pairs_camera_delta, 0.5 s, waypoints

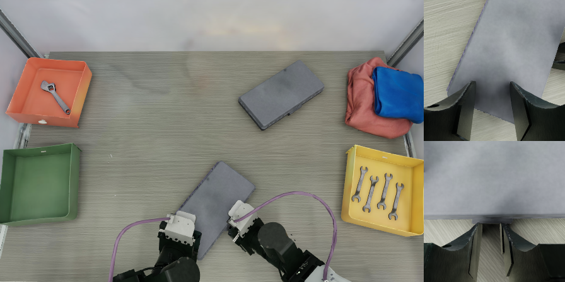R 59 222 819, -65 -28 70, 63 -73 29, 22. L -61 224 777, 27 -54 80, 96 25 -15, 44. Camera 863, 0 -37 -93

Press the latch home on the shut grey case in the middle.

R: position x=+4 y=+2 z=-2 rotation rx=+0.3 ry=-0.2 rz=+0.0 grip=+6 | L: position x=-8 y=+10 z=+9 rotation rx=-1.7 ry=-2.1 rz=+1.2 grip=+1
